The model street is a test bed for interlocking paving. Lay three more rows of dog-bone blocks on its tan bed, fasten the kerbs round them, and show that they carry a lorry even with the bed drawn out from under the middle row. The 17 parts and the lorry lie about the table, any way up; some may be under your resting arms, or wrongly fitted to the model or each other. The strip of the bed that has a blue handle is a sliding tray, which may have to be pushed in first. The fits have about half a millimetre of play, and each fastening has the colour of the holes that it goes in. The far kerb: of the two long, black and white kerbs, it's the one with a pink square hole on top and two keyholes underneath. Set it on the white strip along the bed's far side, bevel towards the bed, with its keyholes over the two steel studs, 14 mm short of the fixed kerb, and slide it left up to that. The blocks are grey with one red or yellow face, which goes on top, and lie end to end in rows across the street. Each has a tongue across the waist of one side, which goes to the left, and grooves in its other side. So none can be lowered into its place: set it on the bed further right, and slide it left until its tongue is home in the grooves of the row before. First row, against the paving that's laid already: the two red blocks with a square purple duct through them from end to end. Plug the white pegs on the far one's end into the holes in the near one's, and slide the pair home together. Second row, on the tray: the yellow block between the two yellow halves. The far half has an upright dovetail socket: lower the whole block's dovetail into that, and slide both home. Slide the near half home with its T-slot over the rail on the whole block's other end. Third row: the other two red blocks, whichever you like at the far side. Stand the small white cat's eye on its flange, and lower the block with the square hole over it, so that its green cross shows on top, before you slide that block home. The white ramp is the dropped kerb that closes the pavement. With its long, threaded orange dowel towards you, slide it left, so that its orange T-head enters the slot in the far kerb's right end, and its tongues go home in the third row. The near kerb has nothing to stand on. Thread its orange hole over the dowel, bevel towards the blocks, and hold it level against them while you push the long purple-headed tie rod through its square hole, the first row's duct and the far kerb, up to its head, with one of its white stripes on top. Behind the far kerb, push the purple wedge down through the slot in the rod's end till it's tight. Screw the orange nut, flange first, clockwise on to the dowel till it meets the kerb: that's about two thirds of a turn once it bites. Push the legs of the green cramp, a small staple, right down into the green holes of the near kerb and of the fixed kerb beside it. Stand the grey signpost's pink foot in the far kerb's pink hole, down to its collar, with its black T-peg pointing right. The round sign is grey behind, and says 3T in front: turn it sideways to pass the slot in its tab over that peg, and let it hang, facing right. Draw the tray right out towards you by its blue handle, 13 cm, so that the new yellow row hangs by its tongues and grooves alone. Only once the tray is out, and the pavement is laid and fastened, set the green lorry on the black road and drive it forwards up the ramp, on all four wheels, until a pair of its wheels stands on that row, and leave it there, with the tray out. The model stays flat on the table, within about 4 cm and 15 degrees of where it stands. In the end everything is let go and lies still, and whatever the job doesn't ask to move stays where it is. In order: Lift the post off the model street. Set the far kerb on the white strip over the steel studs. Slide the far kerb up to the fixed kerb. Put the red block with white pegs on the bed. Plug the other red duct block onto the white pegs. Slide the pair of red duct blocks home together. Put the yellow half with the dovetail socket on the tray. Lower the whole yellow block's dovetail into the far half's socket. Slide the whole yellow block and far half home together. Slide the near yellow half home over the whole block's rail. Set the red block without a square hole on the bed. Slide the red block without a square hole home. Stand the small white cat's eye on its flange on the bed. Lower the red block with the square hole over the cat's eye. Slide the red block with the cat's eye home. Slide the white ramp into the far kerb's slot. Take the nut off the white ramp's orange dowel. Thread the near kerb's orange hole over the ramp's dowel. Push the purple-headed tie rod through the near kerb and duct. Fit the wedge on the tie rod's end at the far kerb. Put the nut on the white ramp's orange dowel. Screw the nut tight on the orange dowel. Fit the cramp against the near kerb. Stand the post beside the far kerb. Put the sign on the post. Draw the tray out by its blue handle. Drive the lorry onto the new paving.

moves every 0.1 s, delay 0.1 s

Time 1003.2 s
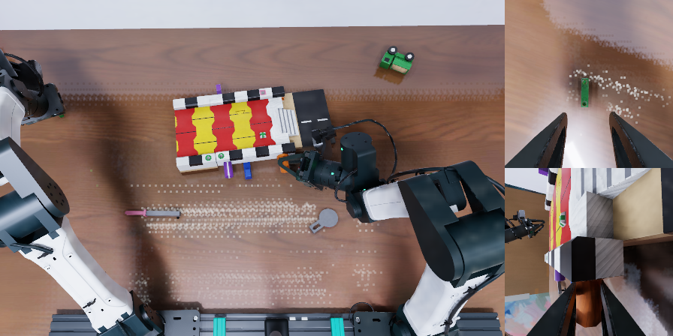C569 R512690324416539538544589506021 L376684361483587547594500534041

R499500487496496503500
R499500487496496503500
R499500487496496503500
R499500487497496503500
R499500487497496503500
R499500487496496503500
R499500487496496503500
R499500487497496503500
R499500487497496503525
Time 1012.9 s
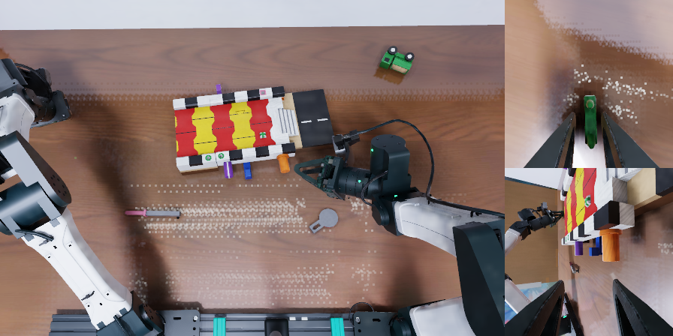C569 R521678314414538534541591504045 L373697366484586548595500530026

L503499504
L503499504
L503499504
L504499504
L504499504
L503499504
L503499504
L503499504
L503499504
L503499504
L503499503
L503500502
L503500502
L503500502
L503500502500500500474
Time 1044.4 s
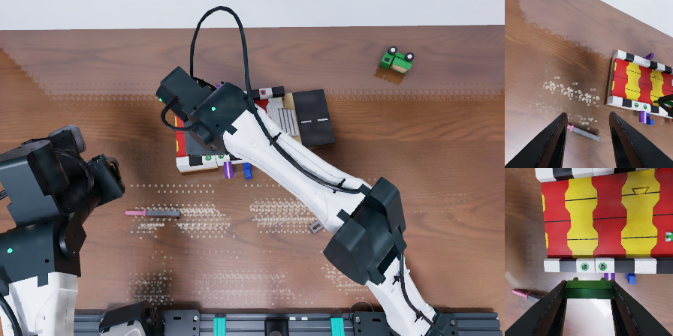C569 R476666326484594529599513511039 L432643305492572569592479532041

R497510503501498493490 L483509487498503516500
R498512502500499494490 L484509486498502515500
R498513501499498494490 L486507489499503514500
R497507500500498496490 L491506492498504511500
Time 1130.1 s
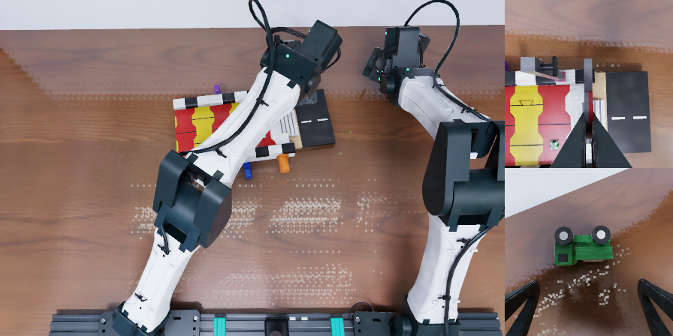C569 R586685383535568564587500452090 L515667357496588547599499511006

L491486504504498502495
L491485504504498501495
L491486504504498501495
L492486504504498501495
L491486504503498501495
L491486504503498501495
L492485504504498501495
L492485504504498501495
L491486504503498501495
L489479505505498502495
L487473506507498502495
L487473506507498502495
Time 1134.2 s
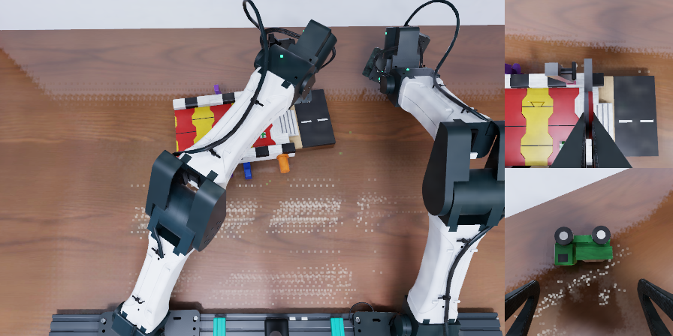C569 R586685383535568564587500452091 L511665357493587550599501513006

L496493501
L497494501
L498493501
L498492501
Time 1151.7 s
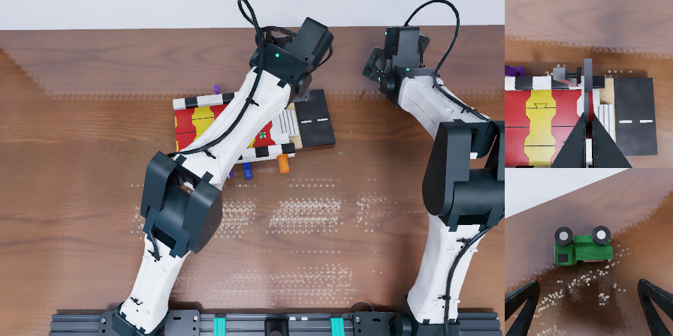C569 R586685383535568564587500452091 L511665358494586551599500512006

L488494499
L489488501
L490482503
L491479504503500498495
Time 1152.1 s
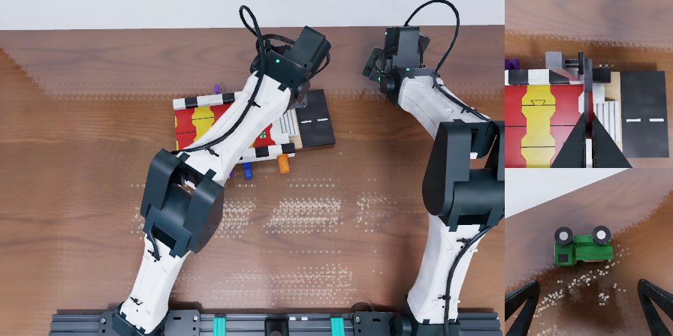C569 R586685383535568564587500452091 L510669356493588548599502512006

L492479504503500498495
L492479504503500499495
L492478504504500499495
L492478504504500499495
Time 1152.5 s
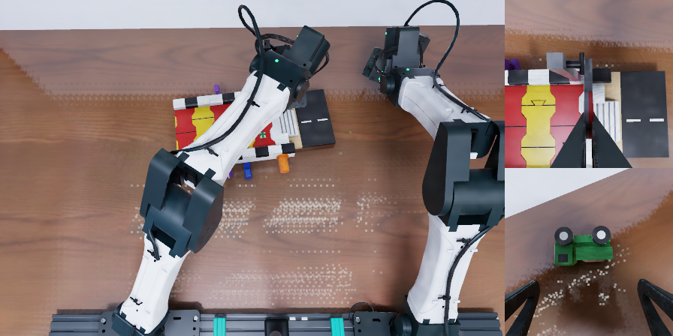C569 R586685383535568564587500452091 L510669356493588548599501512006

L492478504504500499495
L492479504504500499495
L492478504504500499495
L492478504504500499495
L492479503504500499495
L492479503504500499495
L500500500500500500495
L500500500
hold
L498499501
L503496503502500500495
L508494504503499499495
L507494504503499499495
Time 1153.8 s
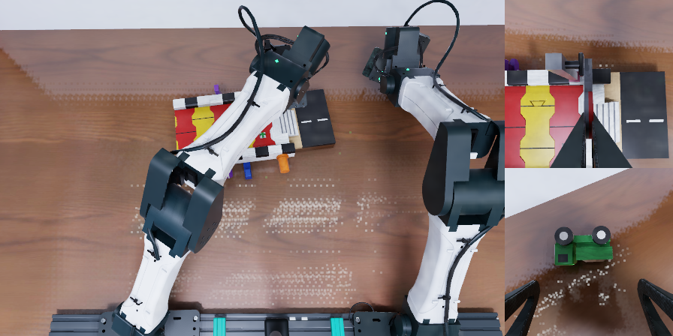C569 R586685383535568564587500452091 L510670356493588548599501512006

L509489506503499499495
L508482508504499499495
L508478509504499500495
L507477507503499500495
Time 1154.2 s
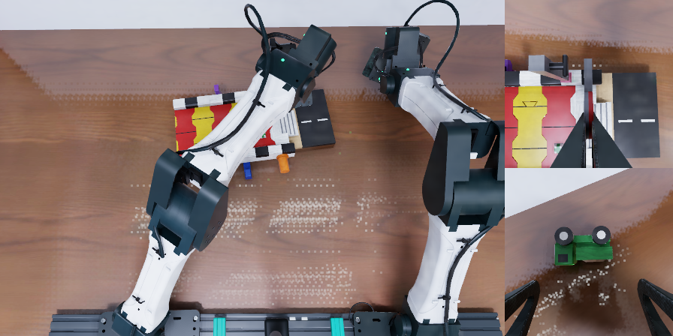C569 R586685383535568564587500452091 L513668357494587548599500512006

L504483506503499500495
L501489505503499500495
L499493504
L498493504
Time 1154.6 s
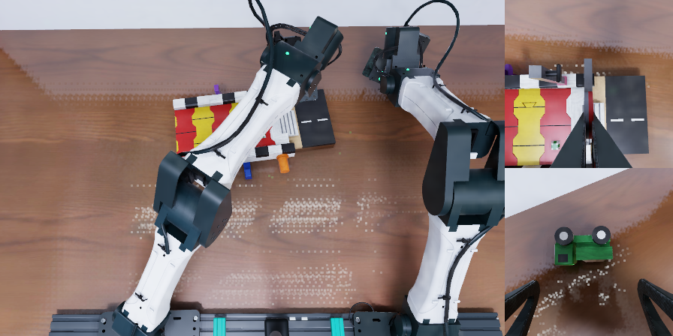C569 R586685383535568564587500452091 L515665358495587549599499512006

L498494504
L498493503
L498493503
L498493503
L498493503
L498493503
L498493503
L498493503
L498493503
L498493503
L498493503
L498493503
L498493503
L498493503
L498494503
L499496502
L499500500
L500504498499500500495
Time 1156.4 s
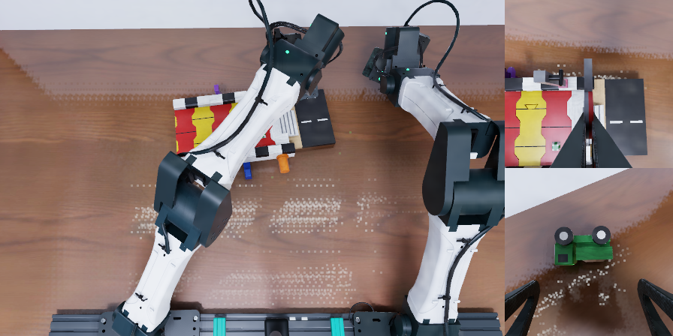C569 R586685383535568564587500452091 L515663359495586551599499512006

L501506497498501500495
L501506497
L501506497
L501506497
L501506497
L501506497
L501506497
L501506497
L501505498
L501503499
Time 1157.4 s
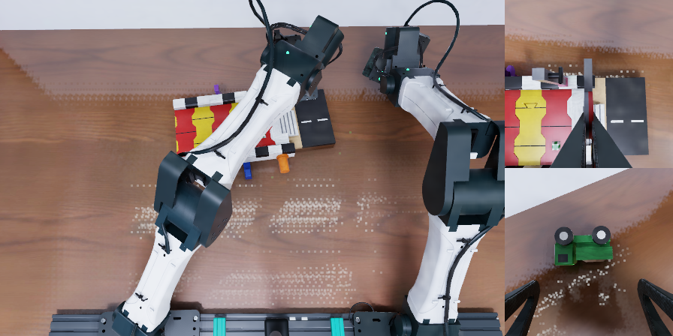C569 R586685383535568564587500452091 L515664358494587550599499512006

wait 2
L500498501501500500495
L501496502502499501495
L500496502
L500496502
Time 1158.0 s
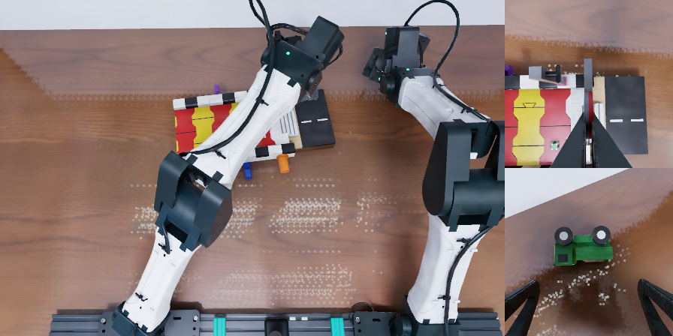C569 R586685383535568564587500452091 L515665358495587550599499512006

L499495503
L498494503
L498493503
L498493503
L498493503
L498493503
L498493503
L498493503
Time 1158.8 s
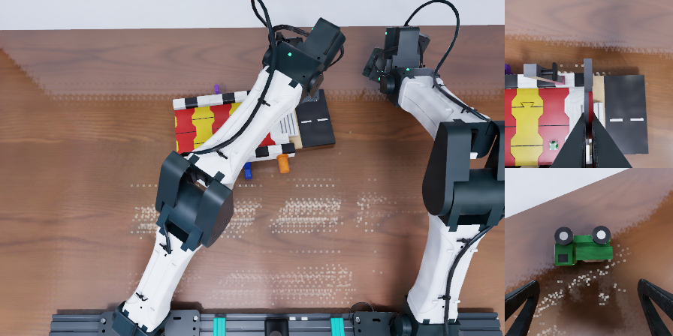C569 R586685383535568564587500452091 L516665358495587549599500511006

L499493503
L499495503
L499498501
hold
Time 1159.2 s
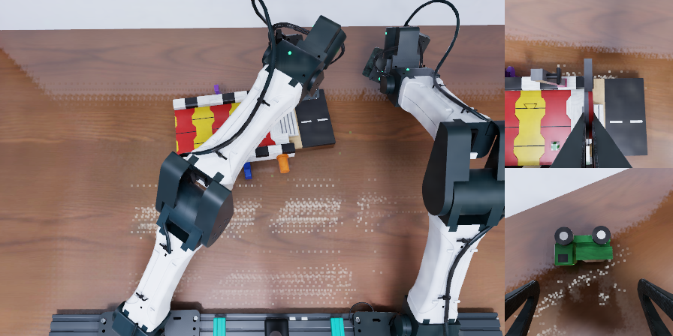C569 R586685383535568564587500452091 L515664358494586551599500512006

hold
L497499501
L494499501
L493500501
L492500500
L493498499
L494495500
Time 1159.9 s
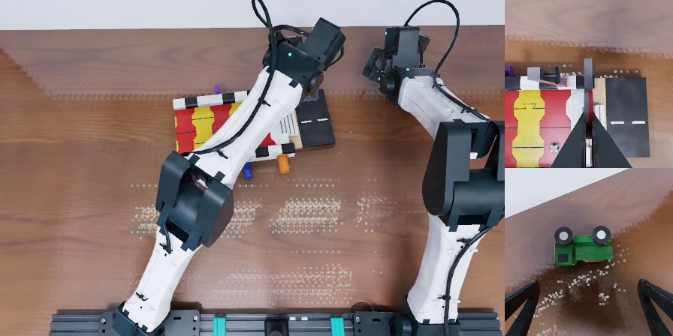C569 R586685383535568564587500452091 L515665358493586550599501512006

L495491501
L495491501
L495491501
L495491501
L495491501
L495491501
L495491501
L495491500
L495491500
L495490501
L495489501
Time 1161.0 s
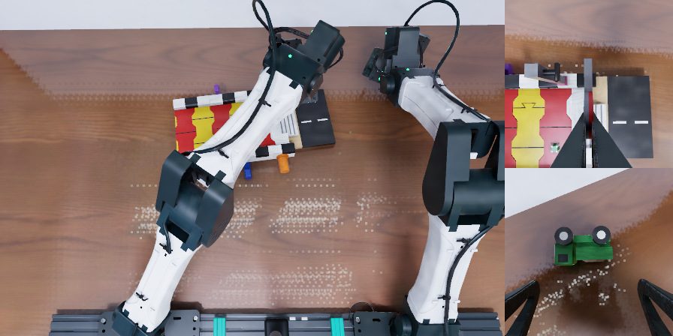C569 R586685383535568564587500452091 L515667358493587549599501512006

L495489501
L494484501502500498495
L493478500502501497495
L493478500502501497495
L494479500502501497495
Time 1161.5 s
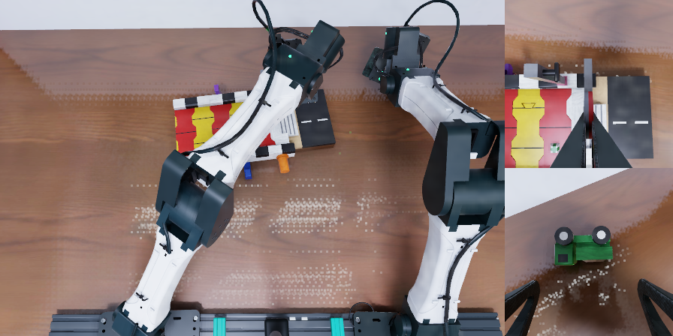C569 R586685383535568564587500452091 L515666358493587550599501512006

L494481500502501497495
L495484500
L496487499501501498495
L497490500
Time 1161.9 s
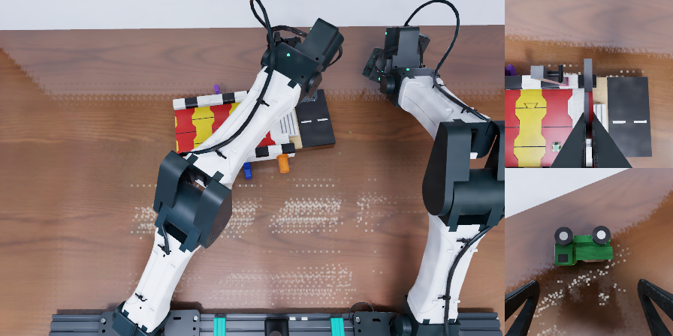C569 R586685383535568564587500452091 L515665358493586550599500512006

L499492499501500499495
L499494499
L499493499
L499493499
L499493499
L499493499
L499493499
L499493499
L499493499
L499493499
L499493499
L499493499
L499493499
L499493499
L499493499
L499493499
L499492500
L500491500
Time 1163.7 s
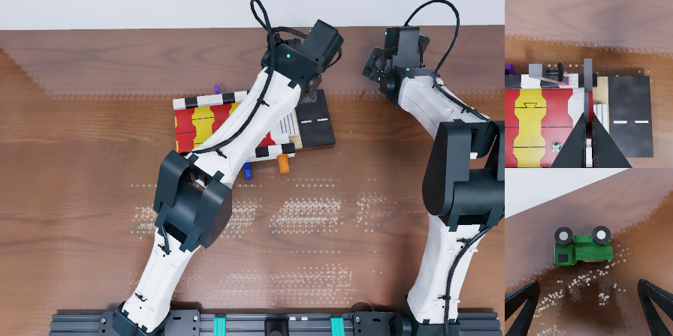C569 R586685383535568564587500452091 L514666358493587550599501512006

L500491500
L500491500
L500491500
L498487501
L496482502
L497482502
L498482504503501497495
L498486504503501497495
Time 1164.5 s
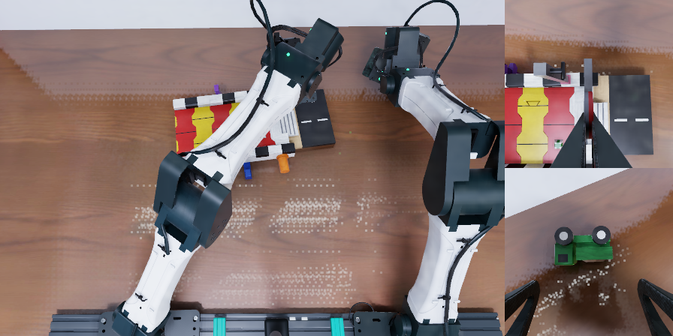C569 R586685383535568564587500452091 L514665357493587549599501512006

L498487503502501498495
L497491500
L498494500
L499497499500500499495
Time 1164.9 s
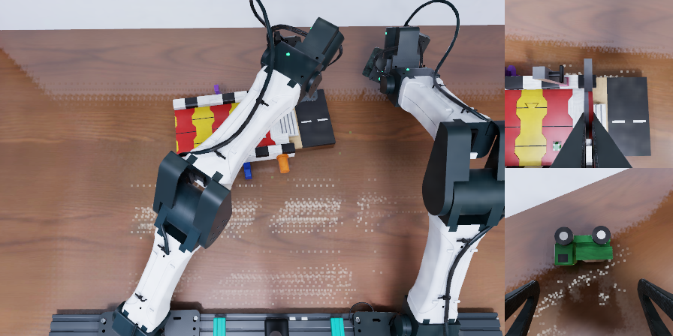C569 R586685383535568564587500452091 L515665358494586550599500512006

L499496499
L500494500
L499494500
L500494500
L499494500
L500494500
L500494500
L499494500
L500494500
L500494500
L500494500
L499494500
L500494500
L500494500
L499494500
L500494500
L499494500
L499494500
L500494500
L500494500
L500494500
L499494500
L500494500
L500494500
L497494501
L494494501
L493494501
L491494501
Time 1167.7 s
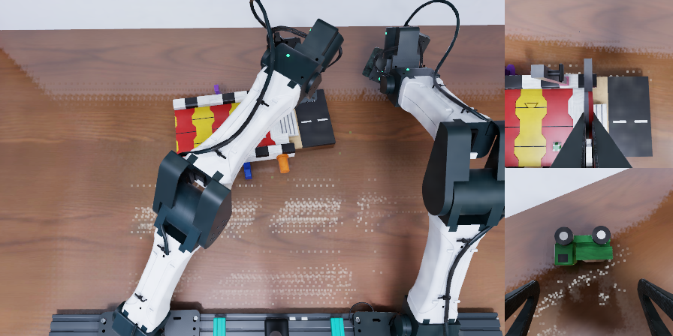C569 R586685383535568564587500452091 L514666358493586550599501512006

L493492501
L494491501
L496491501
L496491501
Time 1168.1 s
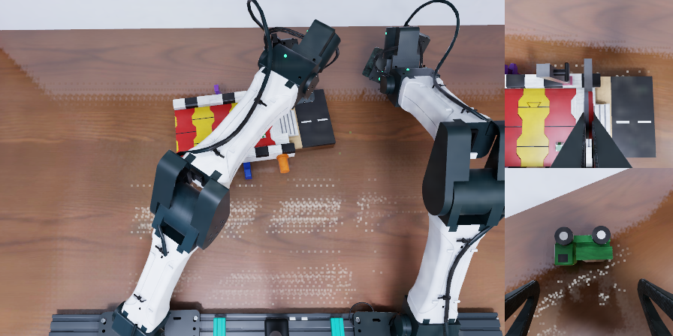C569 R586685383535568564587500452091 L513666358493587550599501513006

L496492501
L496492501
L497492502
L497492502
L497492502
L497492502
L497492502
L497492502
L497492502
L497492501
L498493501
L498494500
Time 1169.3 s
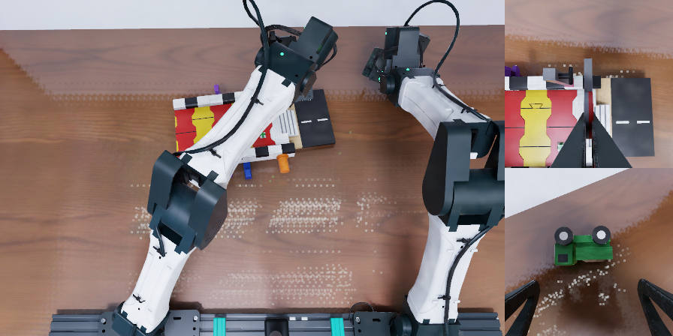C569 R586685383535568564587500452091 L512664358494586550599500512006

L497494500501500499495
L497495501
L498495500
L499498500
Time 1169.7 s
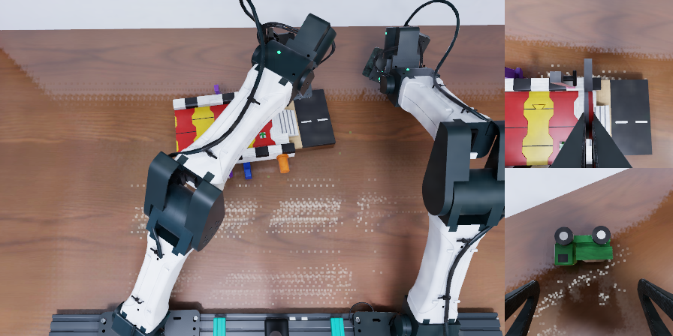C569 R586685383535568564587500452091 L512662358495586551599498512006

hold
L501504499499501501495
L503506498
L505508497
L505509497
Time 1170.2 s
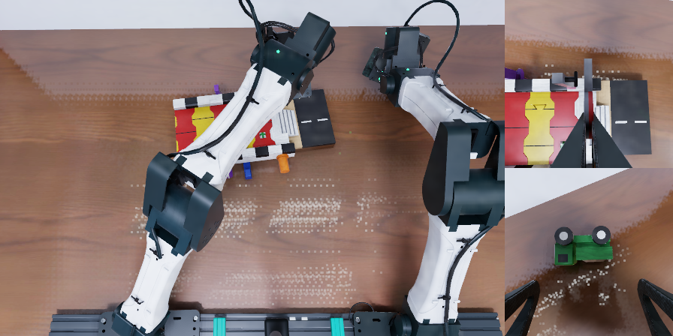C569 R586685383535568564587500452091 L512662359495586552599498512006

L504508497
L504507497
L504506497
L505506497
L505506497
L504506497
L504506497
L505506497
L505506497
L504506497
L504506497
L505506497
L505505497
L504505497
L505505497
L505505497
L505505497
L505505497
L505505497
L504508497498500502495
L504510497497499502495
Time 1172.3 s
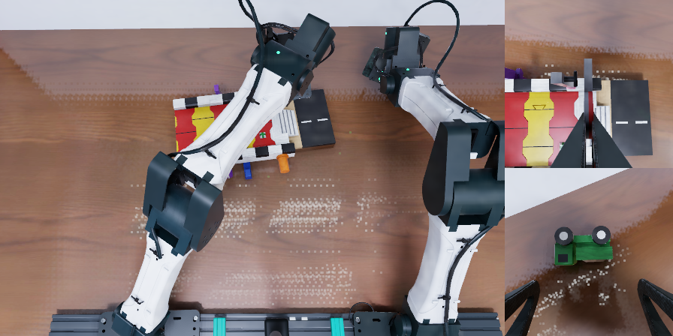C569 R586685383535568564587500452091 L512663358495586551599499512006

L504509498498499502495
L505508501
L503511502
L503511502
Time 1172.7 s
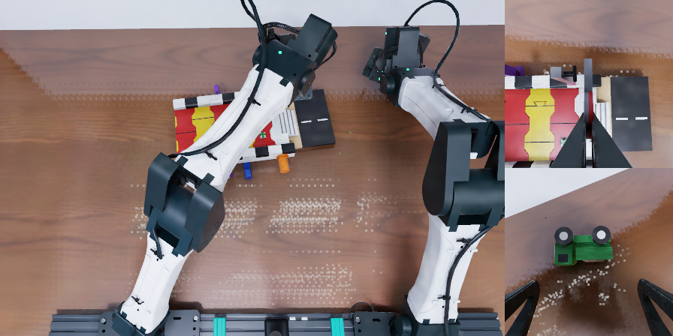C569 R586685383535568564587500452091 L512662357494586550599499512006

L500508504
L498506505500499500495
L498506505
L500508504
L500508502
L499508502
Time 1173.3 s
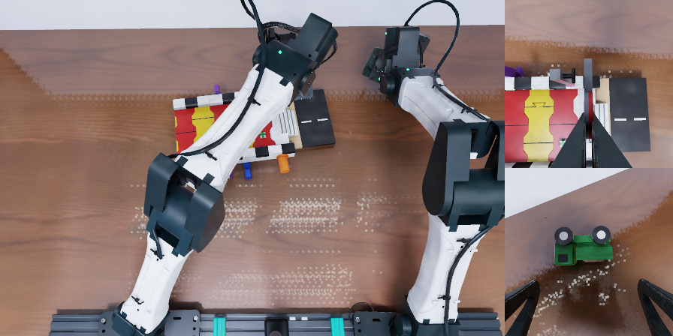C569 R586685383535568564587500452091 L512662358495586551599499512006

L500508502
L499508502
L499508502
L500508502
L499509502
L499508502
L499509502
L499509502
L499509502
L499512502
L499515503498499502495
L498517502498498502495
L498516502498498502495
L497516501497499502495
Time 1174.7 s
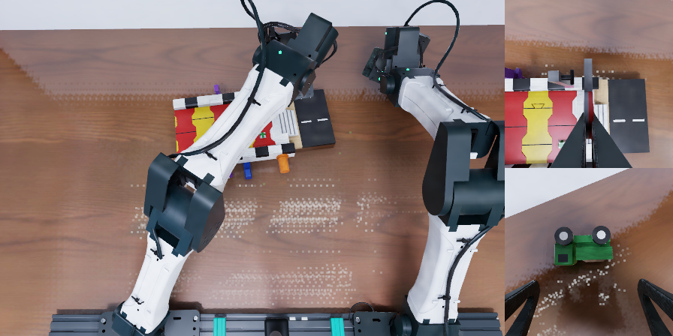C569 R586685383535568564587500452091 L513661358495585552599498512006

L497516501497499502495
L498516501498499502495
L499512500
L500508499
L500507499
L500507501
L501506503
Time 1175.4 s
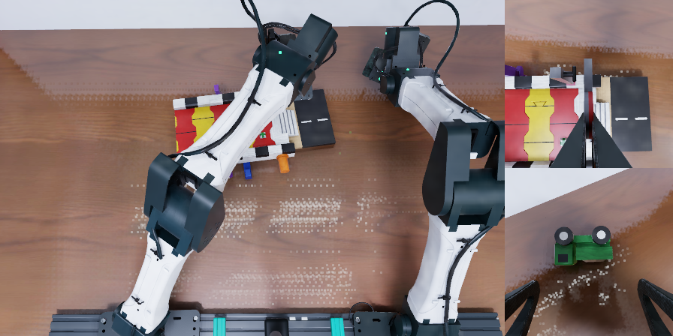C569 R586685383535568564587500452091 L512662357495586550599499512006

L501506503
L501506503
L500506503
L500506503
L500506503
L501506503
L501506503
L500508503
L500510502
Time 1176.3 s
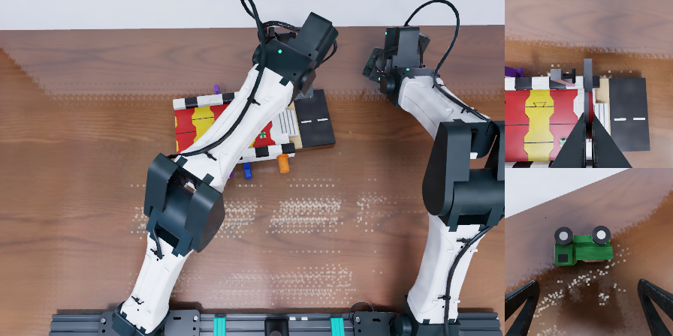C569 R586685383535568564587500452091 L512661358495586551599499512006

L500510502
L500510502
L499510502
L499510502
L500510502
L500510502
L497510502498500500495
L494509502497501500495
L493509501495502499495
L491509501494503498495
L491508501495502499495
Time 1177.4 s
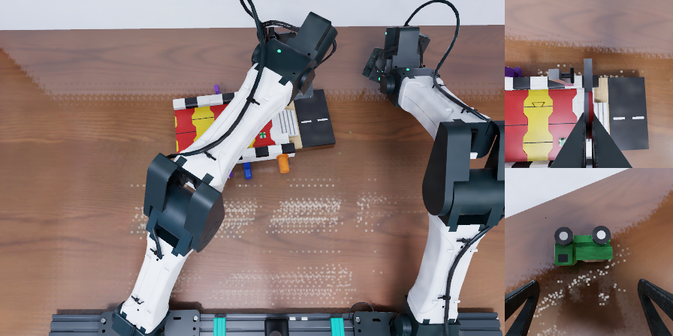C569 R586685383535568564587500452091 L512661358497586550599498511006

L493507500496502500495
L496506499497501500495
L497506499
L497506499
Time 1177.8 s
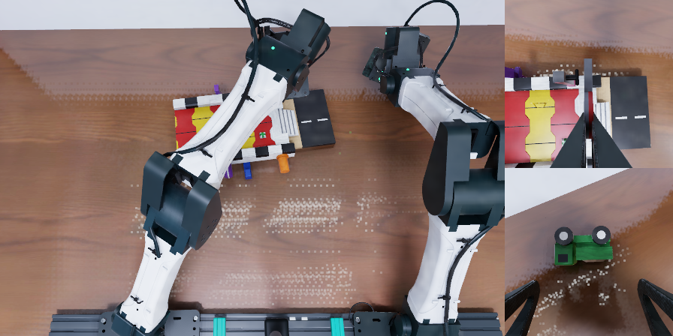C569 R586685383535568564587500452091 L511662358498587548599497510006

L496506499
L496506499
L496506499
L496506499
L496506499
L496506499
L496504500
L497504500
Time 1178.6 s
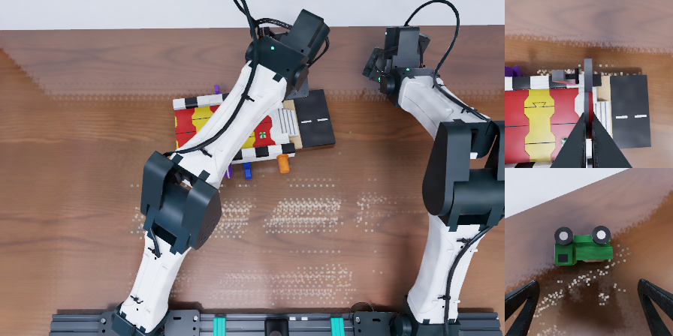C569 R586685383535568564587500452091 L511662358498588548599497510006

L497504500
L497504500
L497504500
L497503500
L497503500
L497503500
L497503501
L497503500
L497503501
L498503500
L498503500
L498503500
L498503500
L498503500
L498503500
L498503500
L498503500
L498503500
L498503500
L498503500
L498503500
L498503500
L498503500
L499503500
L499502500
L500502500
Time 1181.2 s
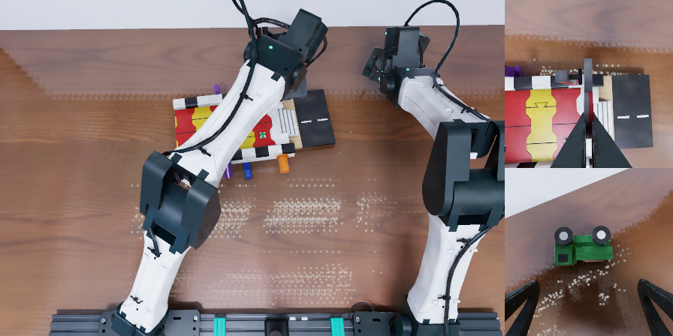C569 R586685383535568564587500452091 L510663358498588547599497510006

L500502500
L500502500
L500502500
L500502500
L500502500
L500502500
L500502500
L500502500
L500502500
L500502500
L500502500
L500503500
L500503499
L500503500
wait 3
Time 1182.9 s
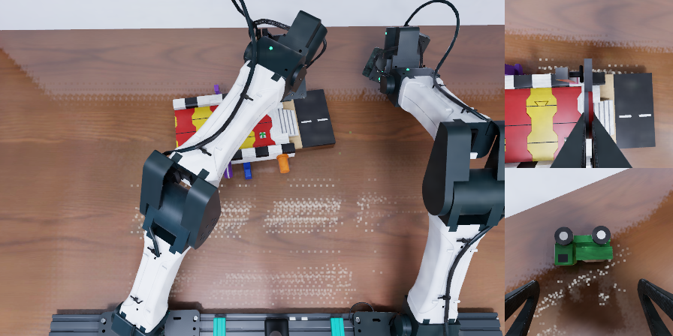C569 R586685383535568564587500452091 L510663358498589546599497510006

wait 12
L498500499500499501495
L497500499
L495500499500498502495
L494500499500497502495
L493500499500496503495
L492500499500495503495
L493500500501496503495
L494500501501496502495
